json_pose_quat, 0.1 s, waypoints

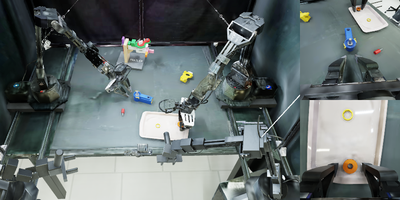R -179 -181 19, 1 26 -96, 100 -3 0, 49. L 16 73 30, -34 -68 -65, -90 44 2, 28. Camera -883 -16 1017, 65 -2 -76, -2 -100 0
{"right": {"position": [-0.179, -0.181, 0.019], "rotation": [0.093, -0.711, -0.691, -0.095], "gripper": 0.049}, "left": {"position": [0.016, 0.073, 0.030], "rotation": [0.359, 0.484, -0.768, 0.215], "gripper": 0.028}}

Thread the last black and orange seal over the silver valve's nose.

{"right": {"position": [-0.178, -0.180, 0.019], "rotation": [0.093, -0.713, -0.689, -0.095], "gripper": 0.000}, "left": {"position": [0.015, 0.073, 0.031], "rotation": [0.357, 0.484, -0.769, 0.214], "gripper": 0.030}}
